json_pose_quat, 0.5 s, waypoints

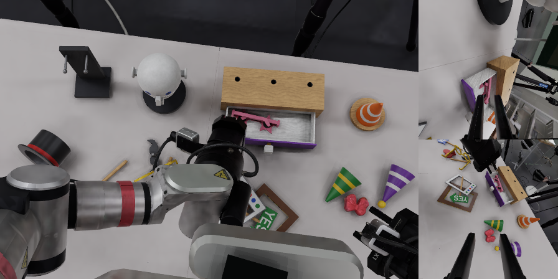R 203 -272 156, 49 53 -70, 86 -41 29, 39. L 370 -11 72, 71 -15 -69, 70 3 72, 15. Camera 129 11 934, 24 3 -97, 13 -99 0
{"right": {"position": [0.203, -0.272, 0.156], "rotation": [0.077, -0.747, -0.539, -0.380], "gripper": 0.039}, "left": {"position": [0.370, -0.011, 0.072], "rotation": [0.327, 0.658, 0.640, 0.223], "gripper": 0.015}}

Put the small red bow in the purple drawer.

{"right": {"position": [0.249, -0.328, 0.078], "rotation": [0.104, -0.751, -0.640, -0.121], "gripper": 0.062}, "left": {"position": [0.351, -0.008, 0.090], "rotation": [0.328, 0.659, 0.640, 0.221], "gripper": 0.016}}
